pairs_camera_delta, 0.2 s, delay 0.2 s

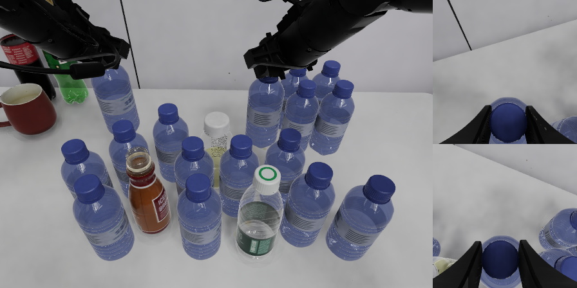R 84 -122 464, -30 11 95, 90 -30 32, 29. L -173 -133 455, 22 7 97, 94 25 -23, 29. Camera 440, 1 -72 -70

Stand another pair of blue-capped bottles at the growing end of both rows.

R: position x=-12 y=-58 z=+33 rotation rx=+3.0 ry=+0.2 rz=+2.2 grip=-19 | L: position x=+13 y=-19 z=-4 rotation rx=+1.9 ry=+1.2 rz=+0.1 grip=-19
